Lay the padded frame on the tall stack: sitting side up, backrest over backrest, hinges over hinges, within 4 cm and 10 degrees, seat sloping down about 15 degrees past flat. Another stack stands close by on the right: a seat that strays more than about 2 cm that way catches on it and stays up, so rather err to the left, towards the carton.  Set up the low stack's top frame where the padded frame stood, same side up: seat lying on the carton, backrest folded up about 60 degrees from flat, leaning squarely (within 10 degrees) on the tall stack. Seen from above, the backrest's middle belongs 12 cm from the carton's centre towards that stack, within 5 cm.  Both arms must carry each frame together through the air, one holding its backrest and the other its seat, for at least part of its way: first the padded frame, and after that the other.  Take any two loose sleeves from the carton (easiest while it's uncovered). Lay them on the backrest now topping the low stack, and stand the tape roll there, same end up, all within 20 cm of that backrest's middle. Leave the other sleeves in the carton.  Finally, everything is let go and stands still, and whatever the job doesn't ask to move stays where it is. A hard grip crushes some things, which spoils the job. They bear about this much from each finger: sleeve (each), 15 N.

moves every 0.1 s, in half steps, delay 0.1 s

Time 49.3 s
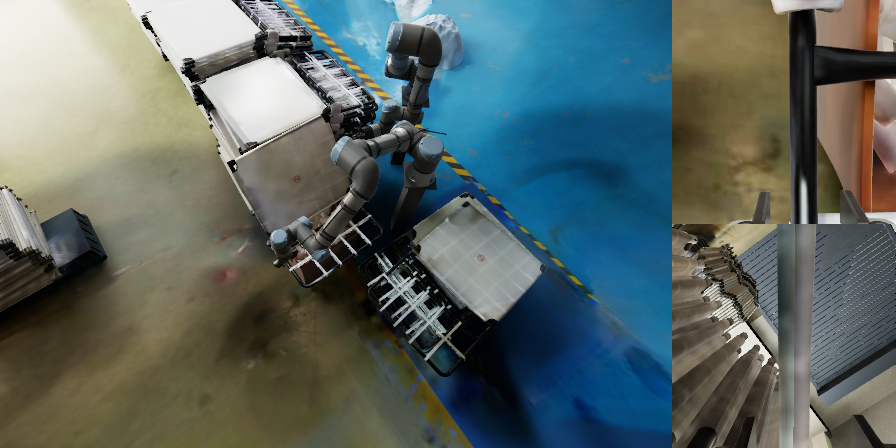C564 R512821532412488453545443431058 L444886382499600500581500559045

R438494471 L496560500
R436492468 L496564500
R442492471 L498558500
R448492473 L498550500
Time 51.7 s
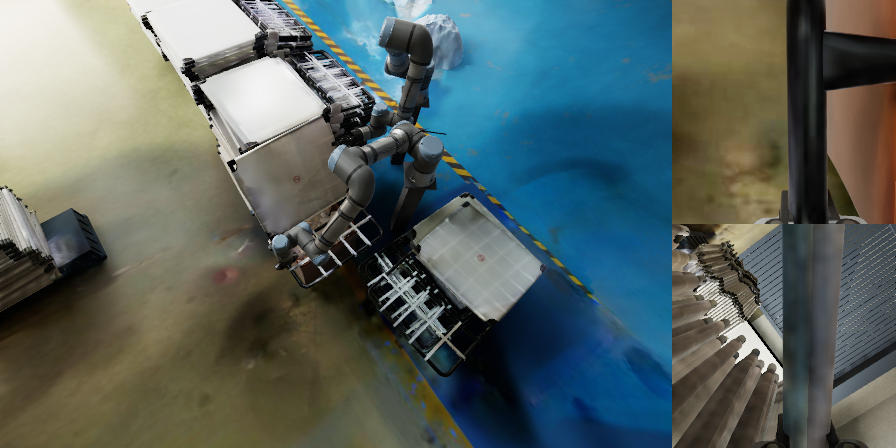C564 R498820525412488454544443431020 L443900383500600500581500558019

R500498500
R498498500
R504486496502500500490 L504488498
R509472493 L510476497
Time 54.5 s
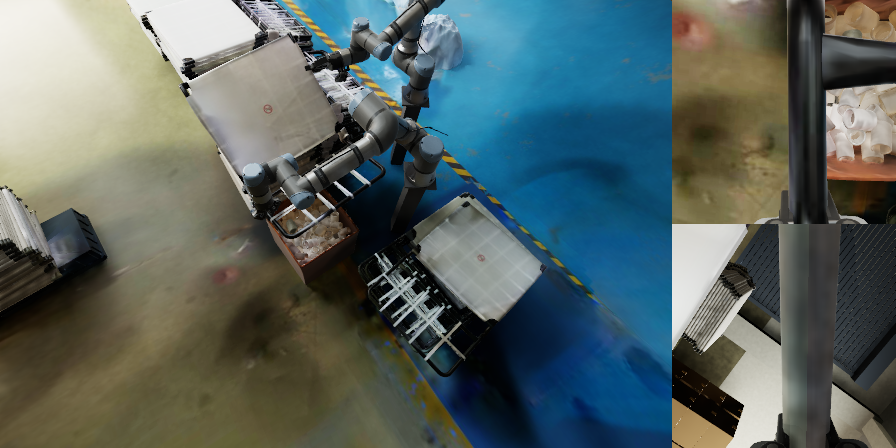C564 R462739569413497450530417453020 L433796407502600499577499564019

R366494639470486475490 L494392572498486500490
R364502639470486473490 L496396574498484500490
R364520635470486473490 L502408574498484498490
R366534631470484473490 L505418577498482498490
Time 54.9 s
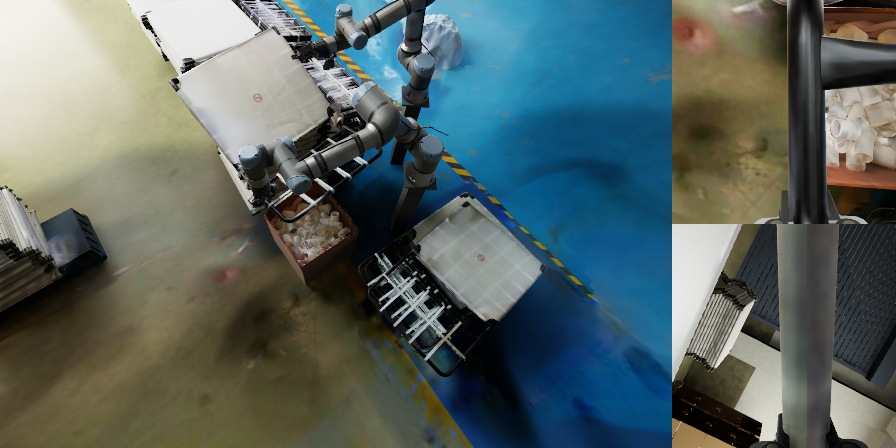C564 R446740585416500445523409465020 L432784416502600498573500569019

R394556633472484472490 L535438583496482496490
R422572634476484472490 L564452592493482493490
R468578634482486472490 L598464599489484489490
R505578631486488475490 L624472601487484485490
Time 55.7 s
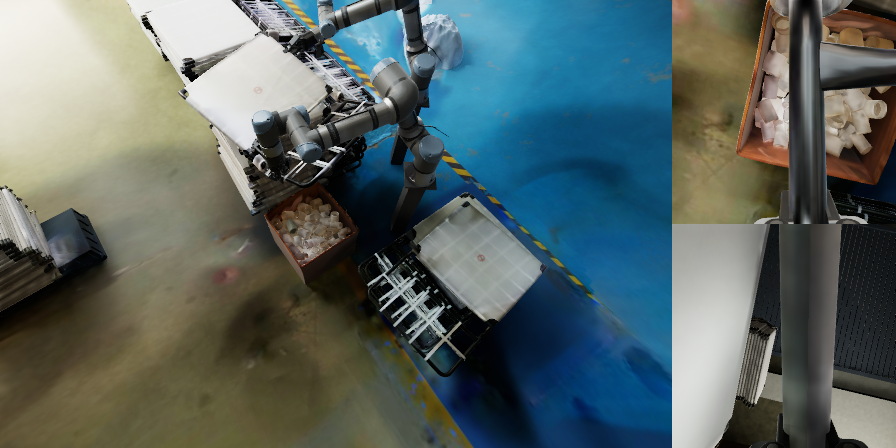C564 R441757614424509436506402479021 L455775441513599491563499577019

R550604623494494473490 L618500604491492489490
R534624615492496473490 L594516600495492494490
R520626598492496475490 L565530584496494498490
R509622581492498479490 L542540568
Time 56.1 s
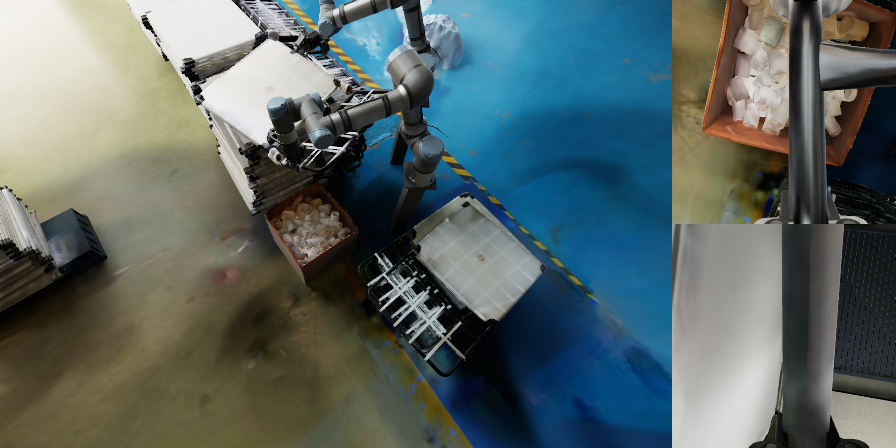C564 R446771627427516433495402482022 L467777453516598488561499579019

R501600562493500485490 L524540550
R498582548495500490490 L513536535
R495564536497500494490 L506532525500498502490
R493554530497502494490 L502532518
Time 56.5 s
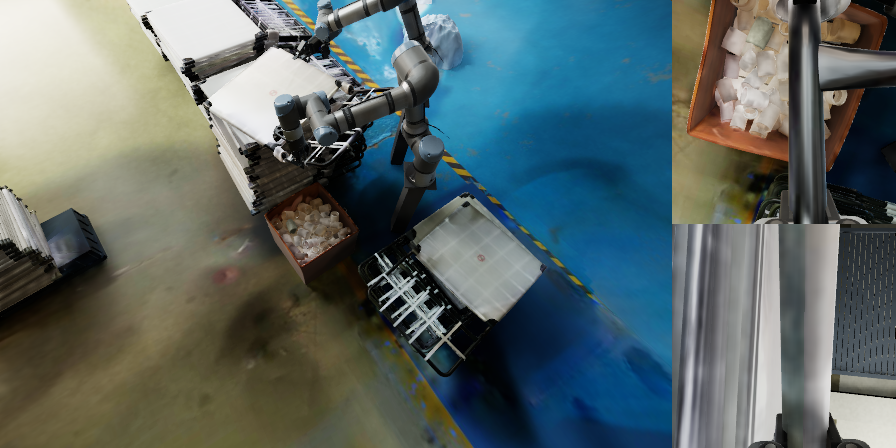C564 R446781632428518433490402484023 L469781458516598488560500580019

R494536522 L501524510
R494524518 L499516506
R495512512 L502510504
R497504510 L502506502
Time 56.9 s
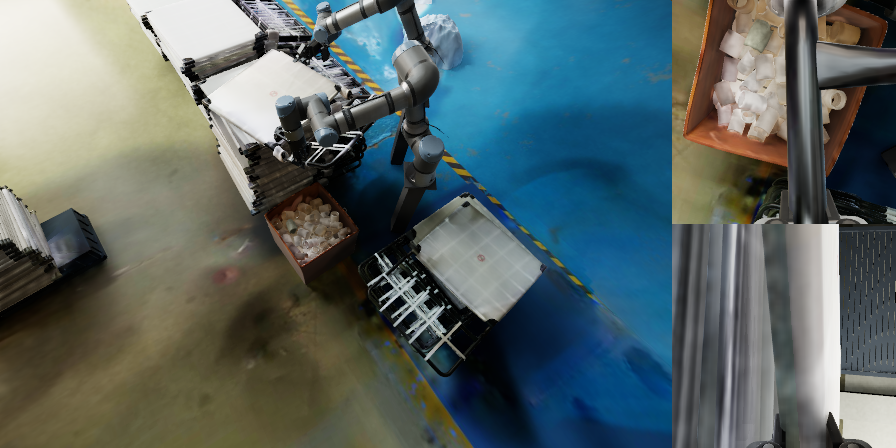C564 R446786634429519433488402485024 L469783459515598488560501580019

R497500510 L502506502
R497500508 L502504500
R497498508
R497498508
R497498508
R497498508502500500525
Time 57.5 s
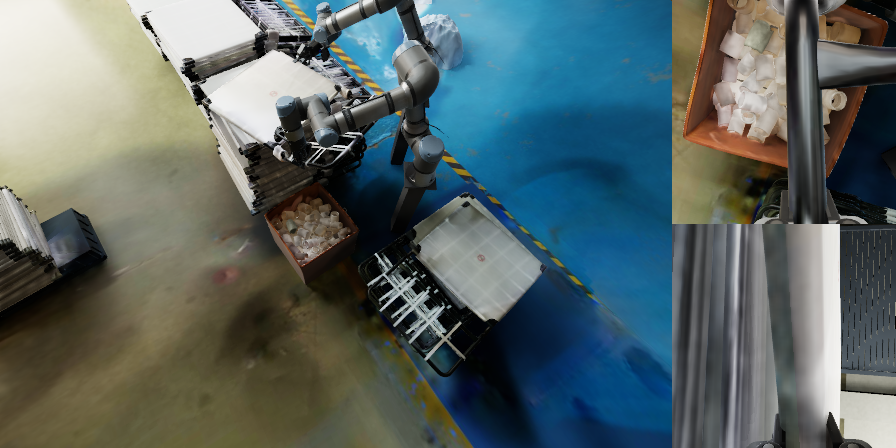C564 R446786634429519433488402485024 L469783459515598488560500580019

R497498508502500500525
R512496521500500500525
R527496532500500500525
R544492550500502500524
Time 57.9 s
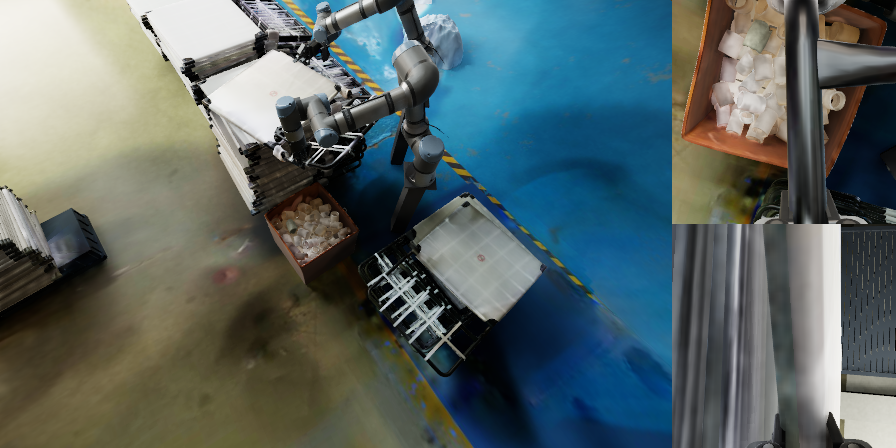C564 R446786636428519433488402485039 L469784459516598488560500580019

R559490557500500500509
R567464564501512486500
R571440566502524472500
R564414550506538452500
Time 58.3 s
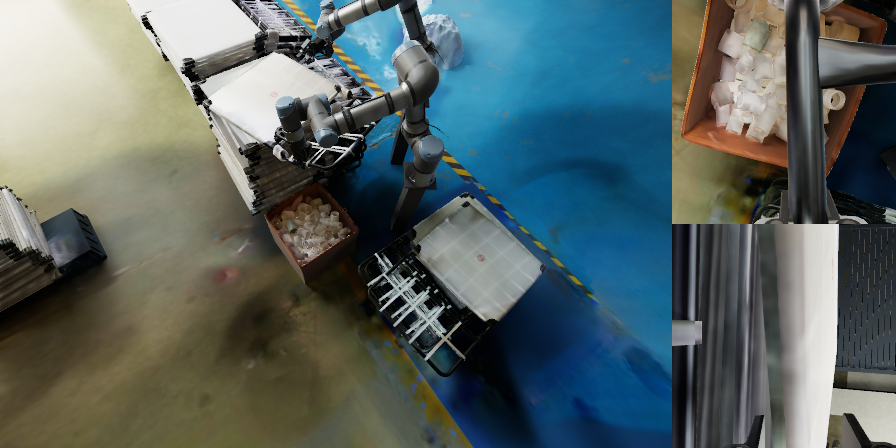C564 R454782643427523436483403485048 L469784459516598488560500580019

R560400531507550438500
R567410488508556428500
R579424449508560424500
R598450406509562420500
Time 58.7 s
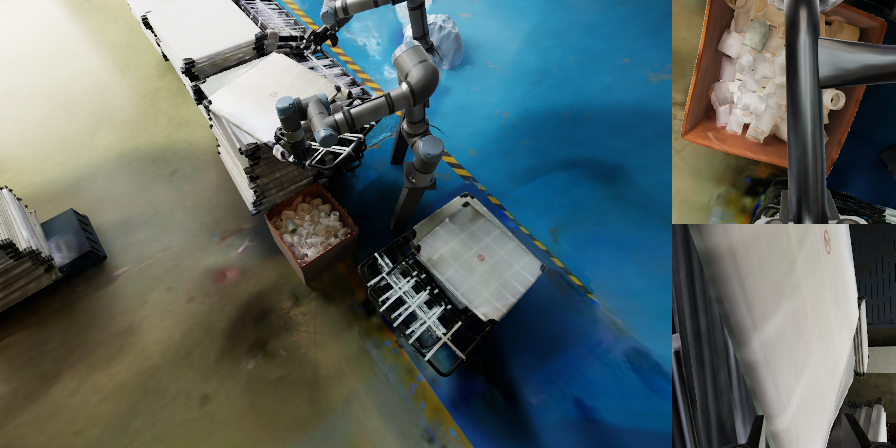C564 R460773644424543451457410488048 L469784459516598488560500580019

R615470377511564421500
R627486356511566421500
R634494347513566421500
R636496341513566421500
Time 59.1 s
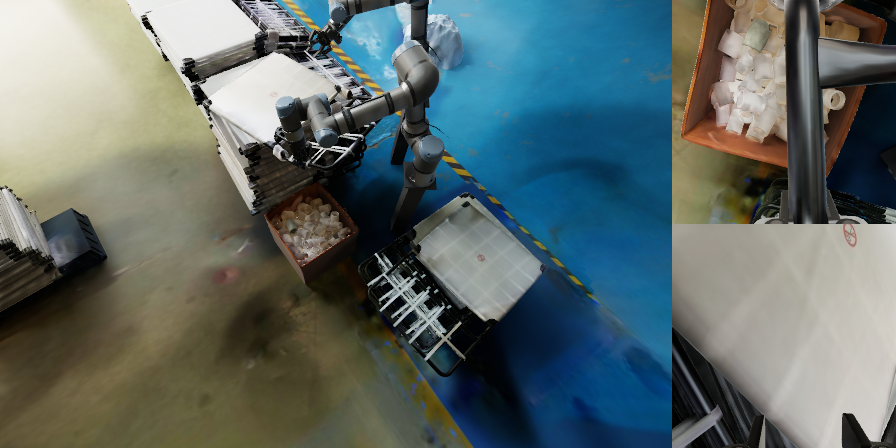C564 R473770628433569472428431501048 L469784459516598488560500580019

R636494339513564421500
R634494337513564421500
R635494335513564421500
R635494333513566421500
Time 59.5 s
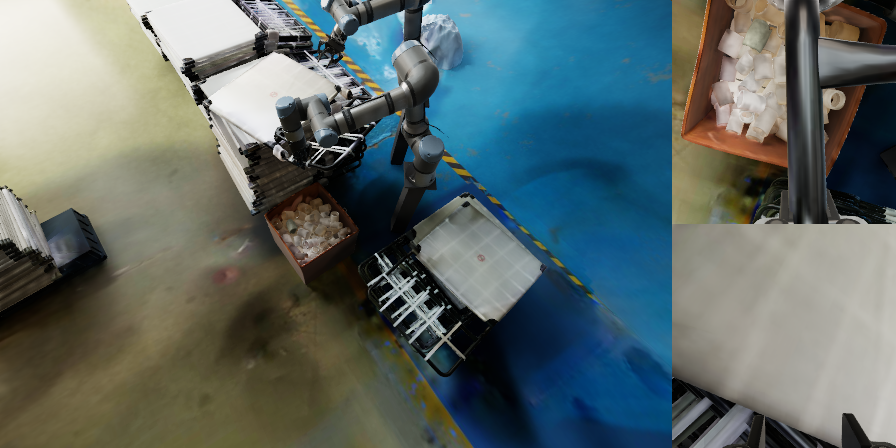C564 R489771608456589490411459521048 L469784459516598488560500580019

R635494333513566421500
R635500331513564421500
R635506329513562423500
R626530340509552437500
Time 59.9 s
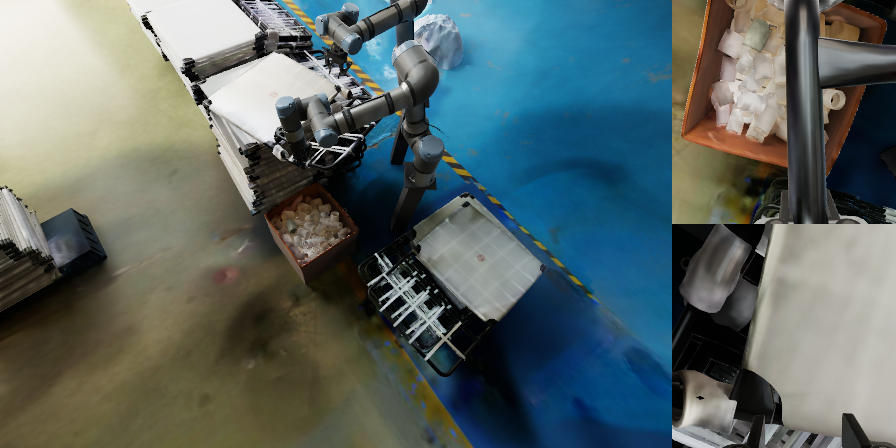C564 R505771588487599502411488544048 L469784459516598488560500580019

R617552351508542449500
R594564382507528466500
R574568408504518478500
R549552440503510488500
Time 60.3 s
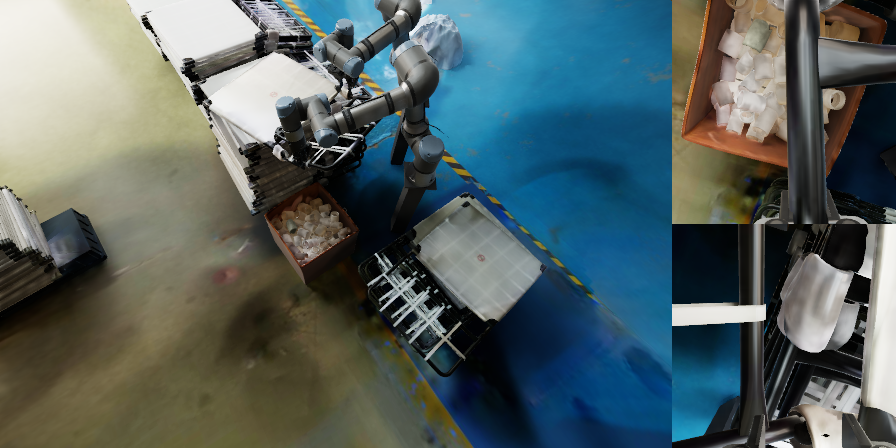C564 R519778570509599506419504558048 L469784459516598488560500580019

R529536464501504494500
R516520481
R509510491
R504506496
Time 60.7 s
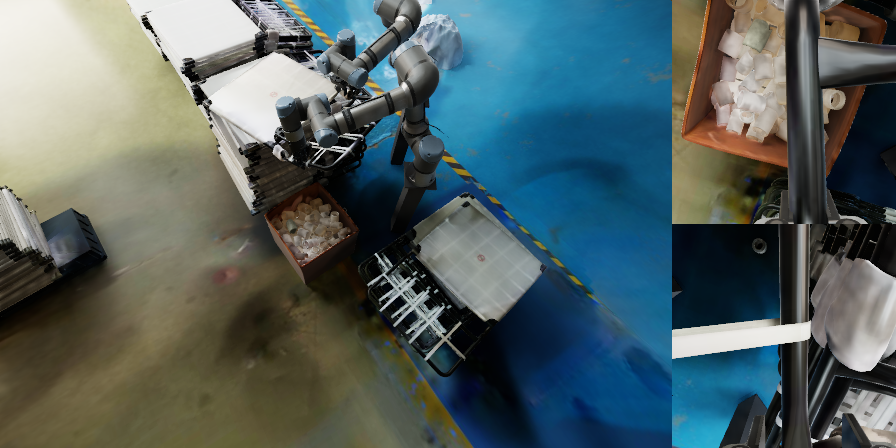C564 R522781567510599506419505559048 L469784459516598488560500580019

R502502498
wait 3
R500508500
R502518498502500500500
R504532498504502502500
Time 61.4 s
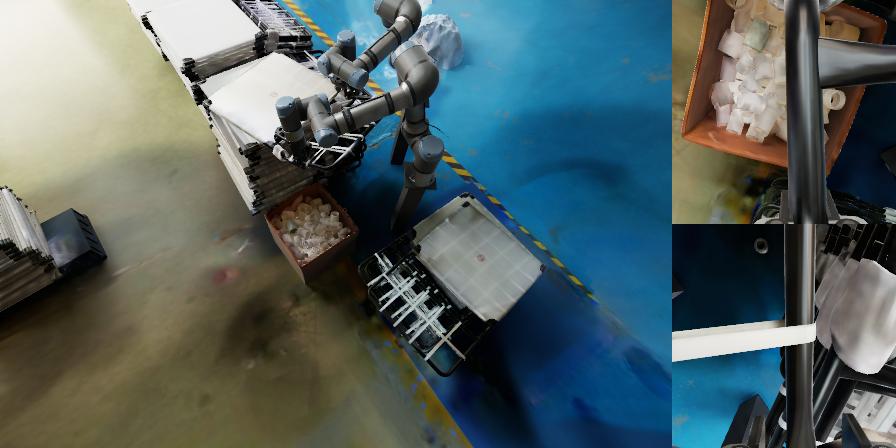C564 R522782566511599506420505559048 L469784459516598488560500580019

R506546499
R506550499
R504552500
R504548502
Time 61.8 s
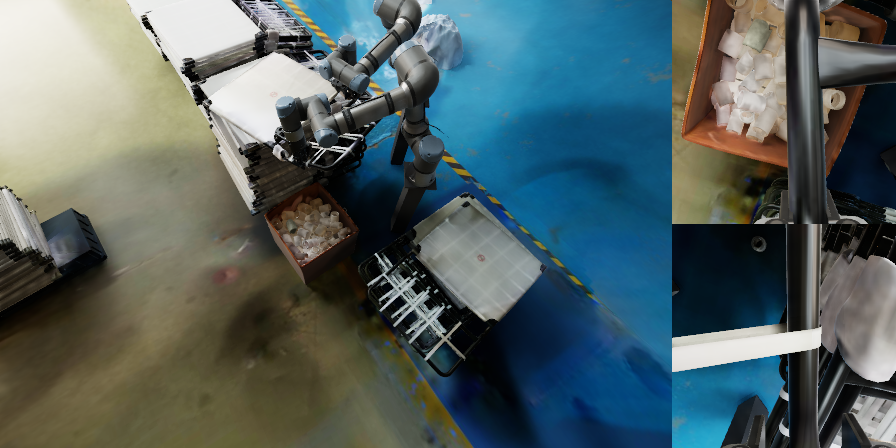C564 R523787566510599507420504560048 L469784459516598488560500580019

R504544502
R504540504
R502536504
R502526502
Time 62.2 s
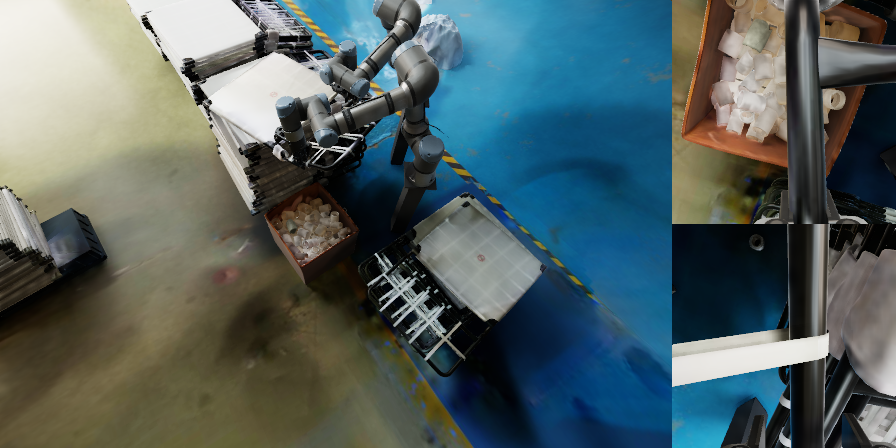C564 R524792566510599507420504560048 L469784459516598488560500580019

R500518502
R500510502
R500506502
hold
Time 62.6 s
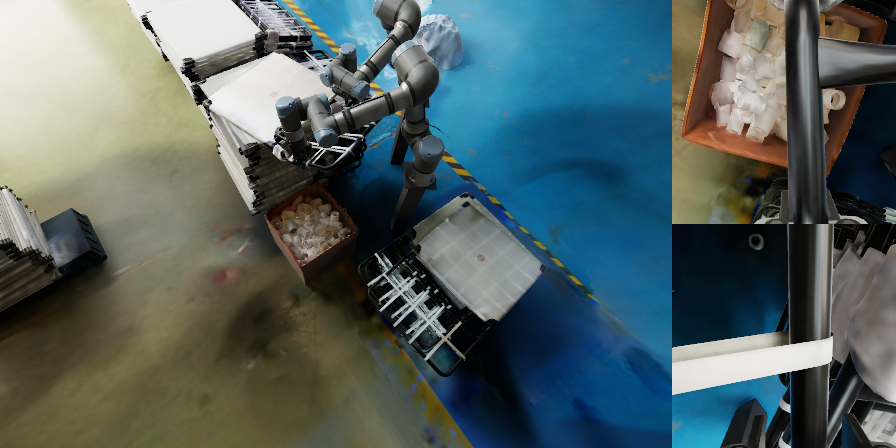C564 R524794566510599507420504560048 L469784459516598488560500580019

hold
hold
R498500500500500500460
R498498500500500500460
